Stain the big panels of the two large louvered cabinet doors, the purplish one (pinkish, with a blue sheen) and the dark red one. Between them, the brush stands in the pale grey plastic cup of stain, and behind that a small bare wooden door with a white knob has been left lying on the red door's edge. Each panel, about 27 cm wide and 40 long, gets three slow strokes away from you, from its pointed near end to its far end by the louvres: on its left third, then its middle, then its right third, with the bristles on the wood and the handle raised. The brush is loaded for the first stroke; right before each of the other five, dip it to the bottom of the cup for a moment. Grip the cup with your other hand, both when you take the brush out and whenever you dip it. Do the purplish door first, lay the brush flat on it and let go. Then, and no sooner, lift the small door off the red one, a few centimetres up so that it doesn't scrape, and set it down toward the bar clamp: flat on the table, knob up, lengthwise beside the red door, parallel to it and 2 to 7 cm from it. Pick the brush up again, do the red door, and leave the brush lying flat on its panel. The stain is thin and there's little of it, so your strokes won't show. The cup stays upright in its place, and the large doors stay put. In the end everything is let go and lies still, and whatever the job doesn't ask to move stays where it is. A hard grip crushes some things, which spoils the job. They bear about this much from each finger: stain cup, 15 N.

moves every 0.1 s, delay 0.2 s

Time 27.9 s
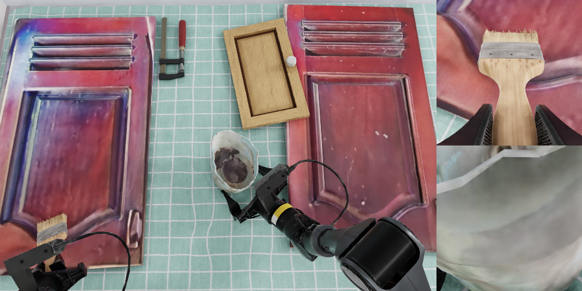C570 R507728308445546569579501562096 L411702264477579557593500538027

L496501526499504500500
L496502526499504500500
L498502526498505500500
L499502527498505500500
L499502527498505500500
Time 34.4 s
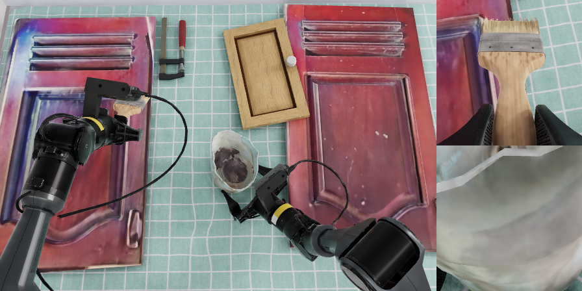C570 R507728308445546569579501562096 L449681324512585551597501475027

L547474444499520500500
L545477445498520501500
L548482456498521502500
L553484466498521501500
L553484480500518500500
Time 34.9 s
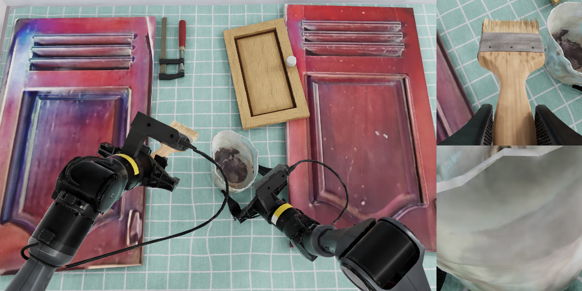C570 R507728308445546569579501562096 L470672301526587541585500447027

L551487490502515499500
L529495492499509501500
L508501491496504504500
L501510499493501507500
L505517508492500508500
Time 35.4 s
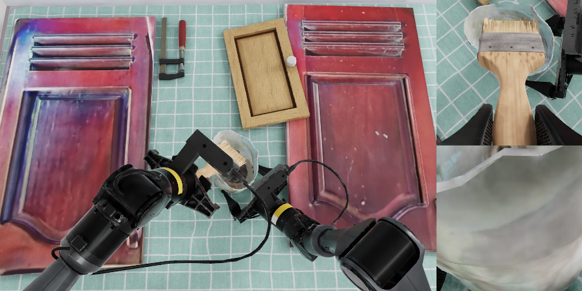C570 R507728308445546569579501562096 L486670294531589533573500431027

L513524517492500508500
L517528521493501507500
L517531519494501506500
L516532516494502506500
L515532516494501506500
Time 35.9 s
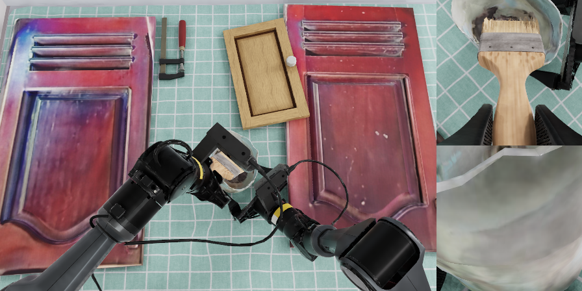C570 R507728308445546569579501562096 L491681299520596521572500431027

L515532517495501505500
L510531515495500505500
L506529512495500505500
L505522509497500503500
L504516507498500502500
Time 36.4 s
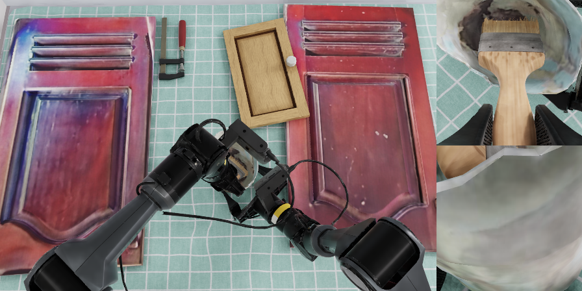C570 R507728308445546569579501562096 L496697304511599511571500430027

L502507506
L501502505
L500502504
L501502504
L500502504
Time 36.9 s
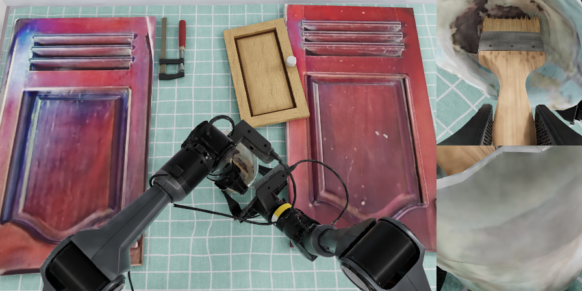C570 R507728309445546569579501562096 L496700305509599509571500429027

L501502504
L501502503
L501502502
L501502502
L501502502
L501501502
L498489500503500498500
L496476499505500496500
L492460496508499493500
L487446492510499491500
L484436488512499489500
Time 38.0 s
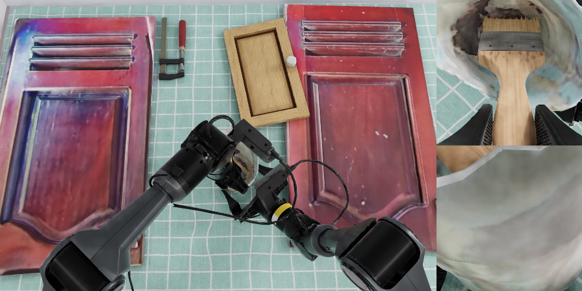C570 R507728309445546569579501562096 L497697305512599512571500429027

L484432486514499488500
L481433483514499488500
L477435481513498488500
L460454473509495492500
L445471466506492495500
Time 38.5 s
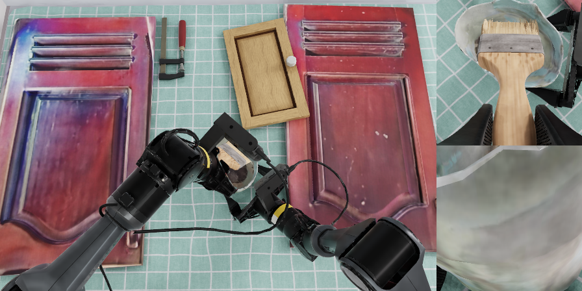C570 R507728308445546569579501562096 L491672301527592529572501430027

L432490459503489498500
L426499458502486498500
L423507458502482498500
L422512458502479498500
L426520456503476498500
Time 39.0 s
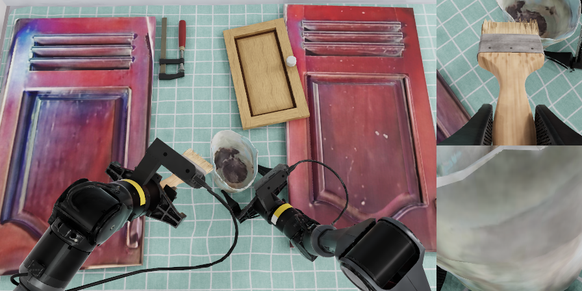C570 R506728308445546569579501562096 L465667287525589537581501442027

L431526453503475498500
L439534450503475498500
L446539449503475499500
L456545452504475499500
L463549454504475499500
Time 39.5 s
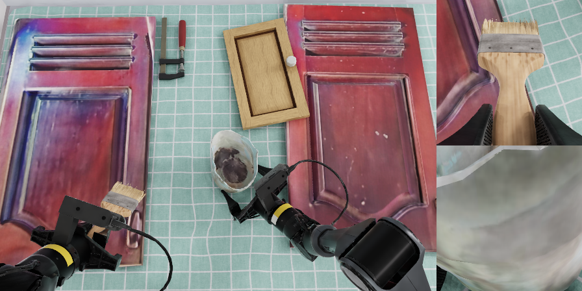C570 R506728308445546569579501562096 L437679269513587547596501472027

L471548466504477499500
L478544476504480499500
L488535487498487500500
L495528493491494500500
L500516497492499499500
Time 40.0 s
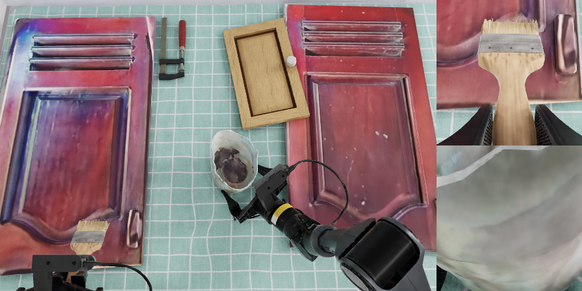C570 R506728308445546569579501562096 L424698256498586550600501503027

L502508499496500499500
L502503499
L501502499
L501502498
L501503498
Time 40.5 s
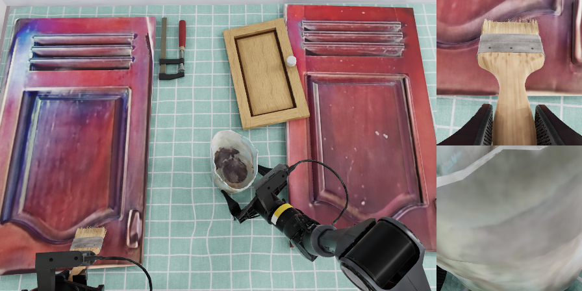C570 R506728308445546569579501562096 L424701256497589545600501504027

L501502498
hold
hold
hold
hold
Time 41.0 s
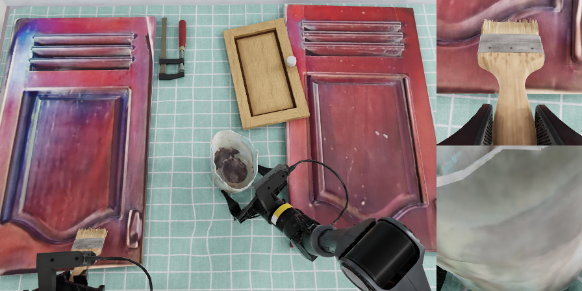C570 R506728308445546569579501562096 L424702255498590544600501504027

hold
hold
hold
R500500500501500500505 L501499513504501500509
R500499500501500500505 L501498525508502501500
R509495490499500499500 L500498531508502501500
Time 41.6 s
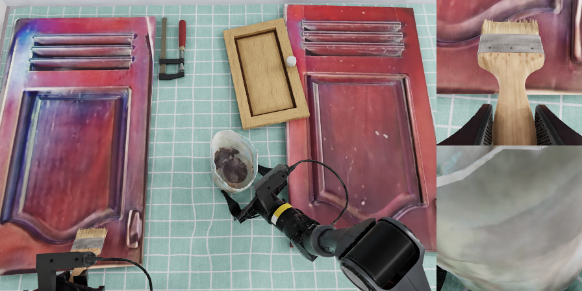C570 R506728309445546569579501562097 L424702256498589545600501504027

R519493479497500498500 L499499531504501500500
R534503464490501492500 L498500528
R545515453483501486500 L498501527
R552518456478504482500 L499499528
R555517463475507480500 L499498529500500500500
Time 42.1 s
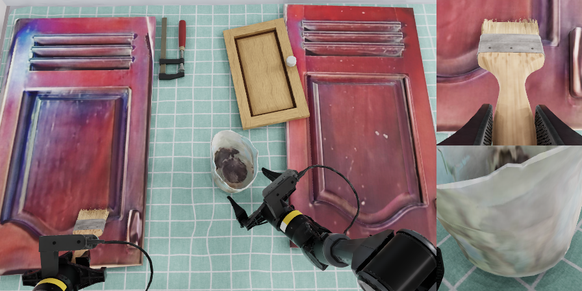C570 R514724300447551567579500562099 L424703266498587549600501502027

R550494485480511485500 L500496530
R544474502486514490500 L500496530
R533453521495515497500 L500497529500501500500
R523441533501514502500 L499497529
R513447544502513503496 L499497529
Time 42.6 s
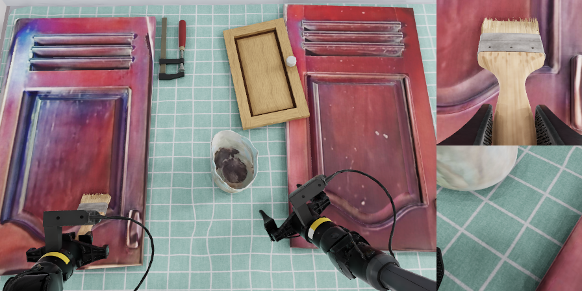C570 R532717296465571561586498551099 L424703276499588548600500502027

R506457551501511502500 L500497529
R501474558498510501495 L500497529500501500500
R499489561495509499495 L500497529
R500500563494509498495 L500498529
R502505563493508498495 L501498529500501500500
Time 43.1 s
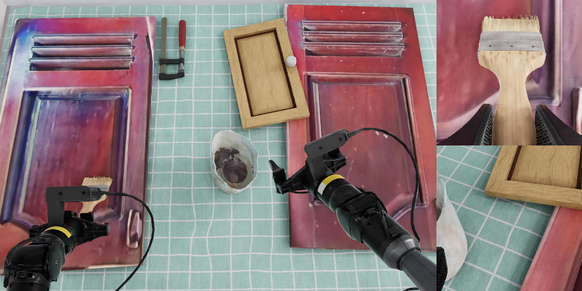C570 R533697320472566570593500537093 L424704286499589546600500501027

R506508563493508498495 L501498530
R508511562494508498495 L501498530
R511514559494508499495 L501499529500501500500
R514517558493509500495 L502498529
R518518558494509500495 L502498529500501500500
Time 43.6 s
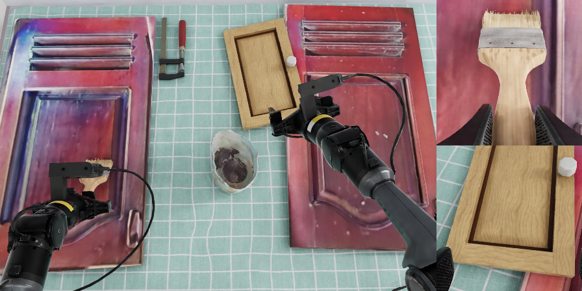C570 R535698348481569570596499527084 L424704297499589545600500501027

R519518557496509500495 L502498529
R518516551498508501495 L502498529500501500500
R517513546500507502495 L502498530
R512510528500504501495 L502499530
R506508512 L502499529500501501500
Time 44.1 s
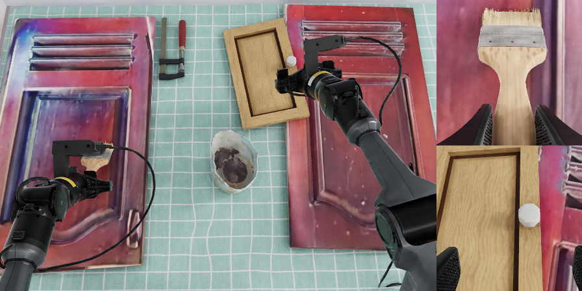C570 R542702372488570571599500517075 L424704307499590543600500501027

R501507501 L502499529
R499506498 L502499529
R499506498 L501499529499500500500
R499506498 L501499528
R499506498 L501499527
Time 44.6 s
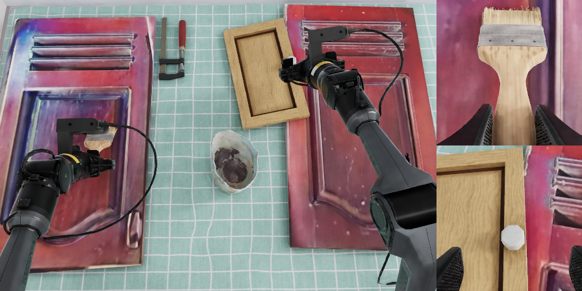C570 R544703375489569572599500515072 L424705318500590543600500501027

R499504499 L501500526
R499502499 L501500526
L502500526
L502500526498501500500
L502500526
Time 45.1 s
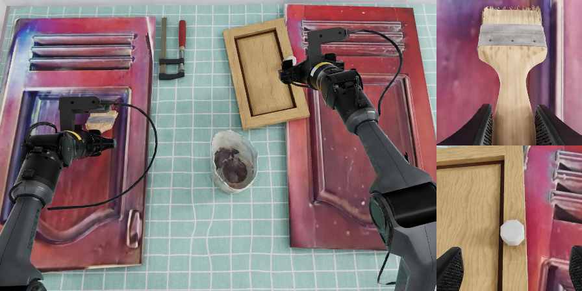C570 R544704375489570570599500515072 L424705329500590543600500501027

L502501526
L502501526
L502499528500501501500
L502498531502501501500
L502498522
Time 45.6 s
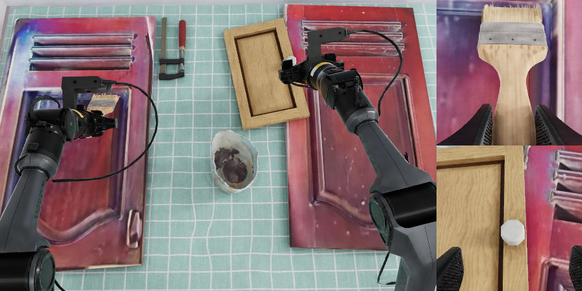C570 R544704375489570570599500515072 L424705340500591542600500500027

L502498512
L503498505
L503498503
L503499502
L503499502
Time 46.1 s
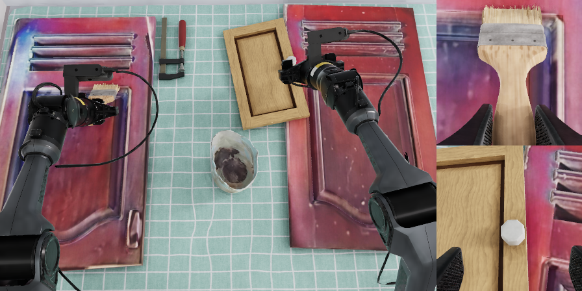C570 R544704375489570570599500515072 L424705345500590543600500500027

L502499501
hold
hold
hold
L498500500499498500507
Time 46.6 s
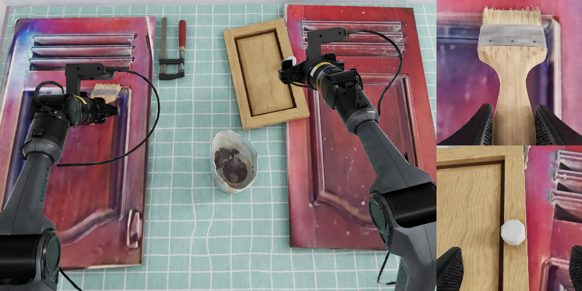C570 R544704375489570570599500515072 L425705345500590543600501499027

L496500500499497500500
L494489494501490499500
L494479488503485498500
L493474479502475497500
L494474471501469495500
L494483465500463496500
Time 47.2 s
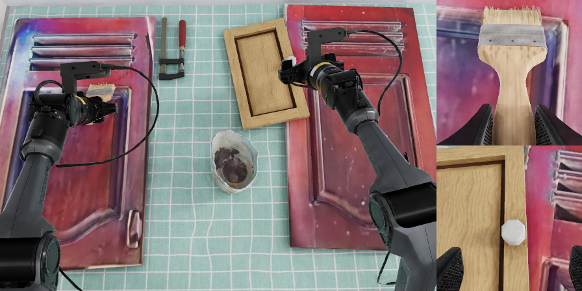C570 R544704375489570570599500515072 L423700343494590544599499514027

L494490462500460496500
L495494462502459498500
L495494462504459500500
L497500464505461502500
L499506466505462504500
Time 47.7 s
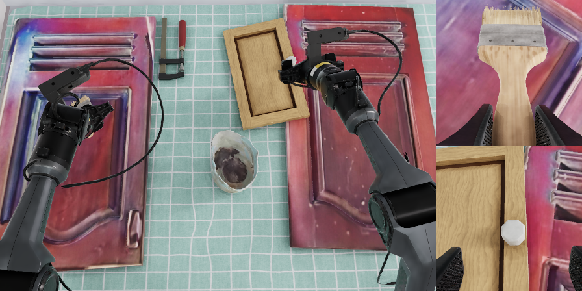C570 R544704375489570570599500515072 L421695330475590537578496562027

L505514474505471505500
L511520482505479506500
L515526489503489504500
L516532492501495503500
L514537492499499501500
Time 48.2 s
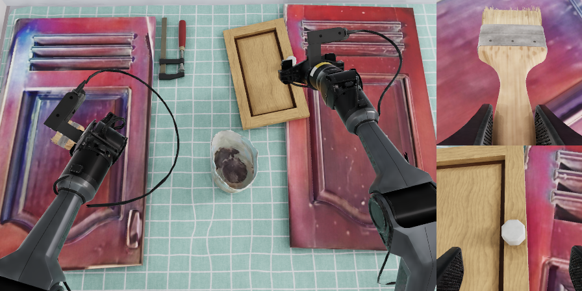C570 R544704375489570570599500515072 L425699321458585531551494586027

L513539491499501499500
L511539490498501499500
L509538488496502500500
L506537489495501500500
L504535489495501500500
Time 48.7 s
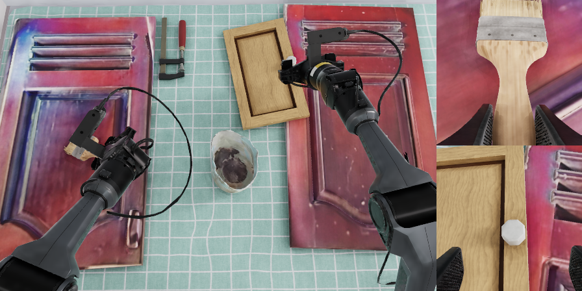C570 R544704375489570570599500515072 L431713318458585531551494586027

L500531487495500501500
L497528484493500502500
L496520486494500502500
L496513489495500502500
L497509492497499501500
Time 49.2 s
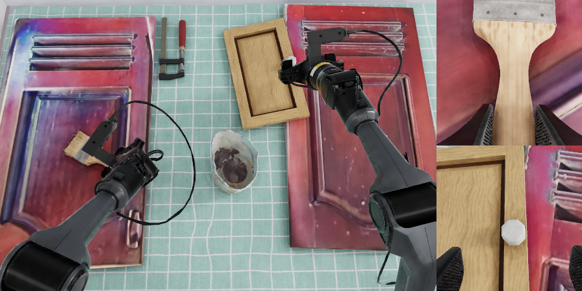C570 R544704375489570570599500515072 L433722315458587527553499585027

L497507493
L497506493
L497506493
L497505494
L498503496
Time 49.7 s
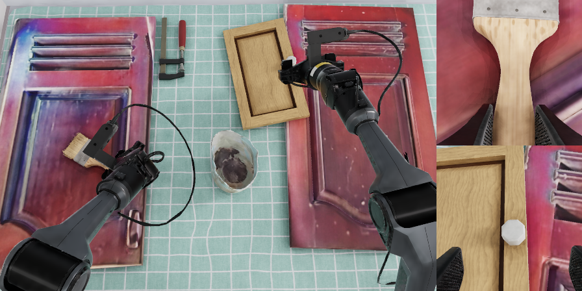C570 R544704375489570570599500515072 L432724314457587526552501585027

L499502498
hold
hold
hold
R506504497498501497500 L499500500500500500523
R512508494496502494500 L499500501500500500523
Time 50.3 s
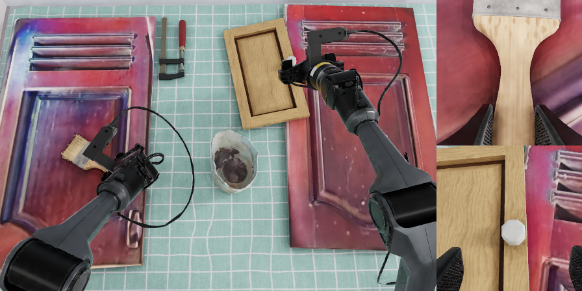C570 R544704375489570570599500515072 L432724313457587525552501585027

R510517501494502491492 L502488500504501498514
R506525509493501488492 L506475500507502496500
R496526522497500490489 L511463498508509494500
R489525529501499493492 L515456496506515493500
R488520527503499496491 L508455488502524495505
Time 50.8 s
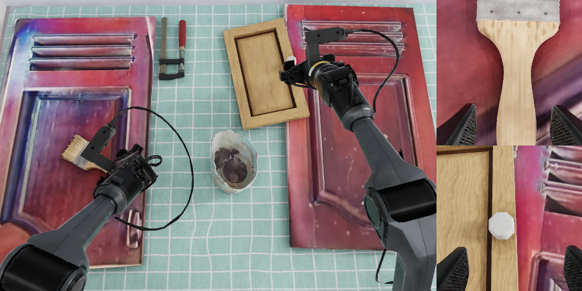C570 R546710377497575566599492513061 L433719313460587529553496585049

R490516522503499497495 L499456481499529496505
R496515514501499498494 L482459470499530498513
R499515509 L469461463500530499511
R502515507500500498494 L465463458505529501517
R503516506 L467463458509529503512
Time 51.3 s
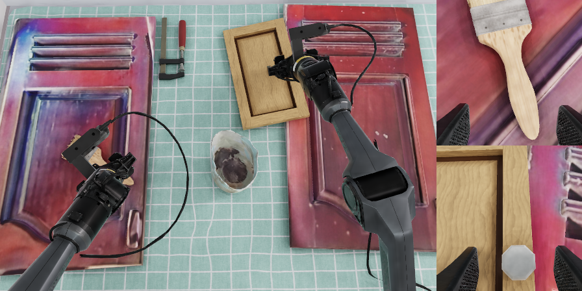C570 R541717385498573568598490514049 L429703303477589540578492562062

R503511505 L473466459513528508516
R503505504 L477468460516527512511
R502500505501499499460 L479472460518519515516
R502498505501499499460 L479475461520511517511
R502499504501500499470 L482481467518501513512
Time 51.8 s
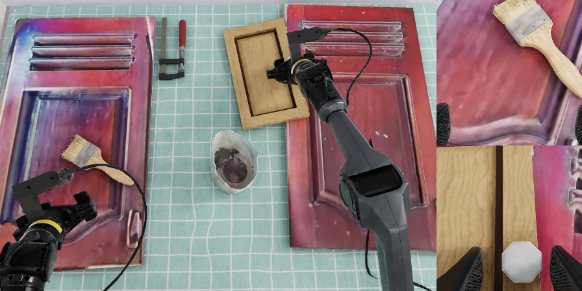C570 R542721385498574567598490514031 L416690285486580559595495529088

R502499503501500499477 L484485474515495510507
R502499503501500499477 L491490486510495505500
R502499502501500499477 L495492495506497503500
R502500502 L498493500504499502500
R502499502 L498493501503500501500
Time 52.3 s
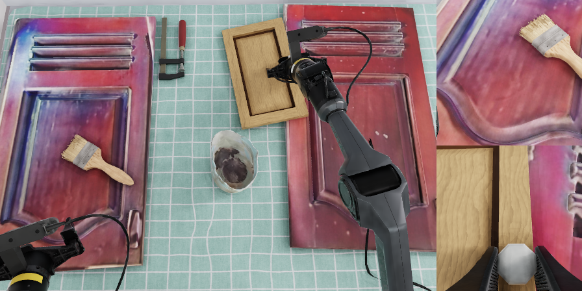C570 R542721386498574567598489514024 L411686275477567571595501531099

R502500501 L499494501503500501500
L500494502503501501500
L500494502503501501500
L500496501
L500497501
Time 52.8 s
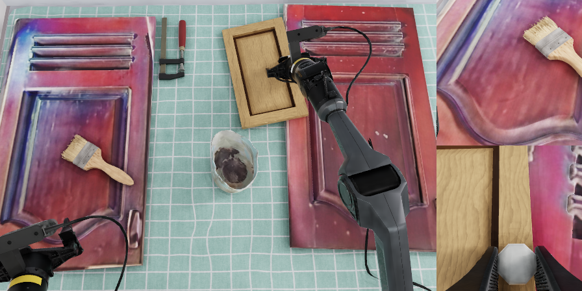C570 R542721386499574568598489514024 L410685275475566571595501532099

hold
hold
hold
hold
hold
